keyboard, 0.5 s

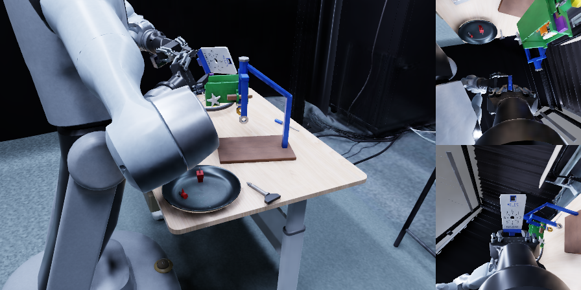R -42 298 964, 40 -14 90, 38 92 -3, 66. L -78 300 1019, 60 1 -80, 76 -29 57, 23. Camera 628, 0 49 87, 100 1 0

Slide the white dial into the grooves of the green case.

R> x13 L> d18 r2 s23 x1
